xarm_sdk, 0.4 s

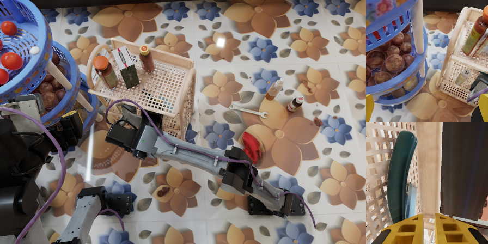R 307 108 215, 92 -20 -34, 32 -11 94, 6. L 179 333 424, 83 10 -56, 13 -99 2, 93. Camera -26 23 987, 33 0 -94, 0 -100 0
right.set_servo_cartesian([306.8, 107.7, 215.4, 109.6, -1.8, 76.8])
right.set_gripper_position(56)
left.set_servo_cartesian([178.9, 333.1, 424.2, 178.0, -56.2, 9.2])
left.set_gripper_position(849)

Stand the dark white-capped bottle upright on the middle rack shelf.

right.set_servo_cartesian([287.8, 112.5, 225.2, 105.9, -1.6, 77.8])
right.set_gripper_position(47)
left.set_servo_cartesian([178.7, 333.0, 424.0, 178.0, -56.2, 9.2])
left.set_gripper_position(850)
